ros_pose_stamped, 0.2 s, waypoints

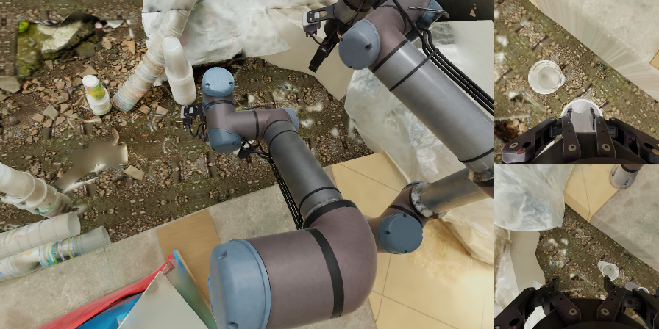R 562 -99 484, 0 0 -100, -60 80 0, 87. L 507 236 258, 0 0 -100, -62 78 1, 36. Camera 173 378 1125, 21 -24 -95, -33 -93 16
right_pose: {position: {x: 0.5617, y: -0.0991, z: 0.4844}, orientation: {x: -0.316, y: 0.949, z: 0.001, w: 0.000}}
right_gripper: {position: 0.0875}
left_pose: {position: {x: 0.5072, y: 0.2360, z: 0.2577}, orientation: {x: 0.331, y: -0.944, z: -0.003, w: 0.001}}
left_gripper: {position: 0.0362}

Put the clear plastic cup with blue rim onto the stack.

right_pose: {position: {x: 0.5617, y: -0.0992, z: 0.4844}, orientation: {x: -0.317, y: 0.948, z: 0.001, w: 0.000}}
right_gripper: {position: 0.0871}
left_pose: {position: {x: 0.5084, y: 0.1370, z: 0.2842}, orientation: {x: 0.289, y: -0.957, z: -0.002, w: 0.000}}
left_gripper: {position: 0.0767}
